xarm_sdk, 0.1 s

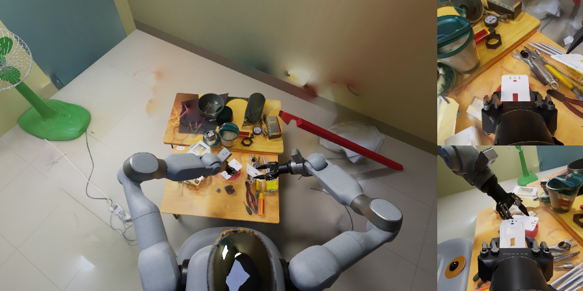R 481 -151 137, 8 84 -53, 90 -29 -33, 61. L 547 -36 63, 32 -38 -87, -76 -65 1, 66. Camera -20 40 1352, 48 0 -88, -2 -100 -1
right.set_servo_cartesian([480.6, -151.5, 136.8, -147.8, -51.2, 45.8])
right.set_gripper_position(507)
left.set_servo_cartesian([547.4, -35.8, 62.8, 179.6, -29.9, -49.5])
left.set_gripper_position(554)

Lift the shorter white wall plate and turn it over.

right.set_servo_cartesian([480.5, -151.4, 136.7, -147.9, -51.2, 45.8])
right.set_gripper_position(169)
left.set_servo_cartesian([549.3, -36.6, 55.8, 179.6, -30.0, -49.5])
left.set_gripper_position(210)
